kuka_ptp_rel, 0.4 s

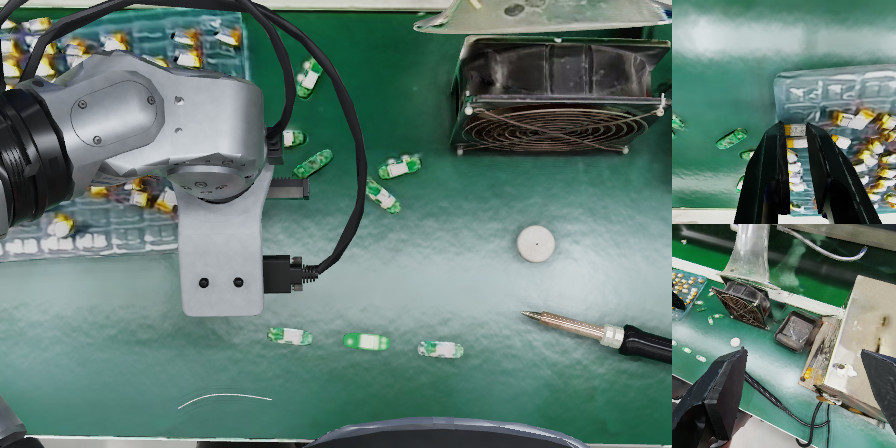R joints 39 -62 -97 -34 70 80 54, 165 -277 265, 72 34 -61, 39 -92 -5, 80. L joints -88 58 -102 -7 21 -25 -55, 234 112 20, -1 0 -100, -4 100 0, 14. Camera 109 39 753, 14 1 -99, 3 -100 0

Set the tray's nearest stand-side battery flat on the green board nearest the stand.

L: PTP_REL {A1 -0.89, A2 -2.57, A3 1.74, A4 -11.54, A5 -3.05, A6 12.11, A7 -7.11}
L: GRIP(8.7)
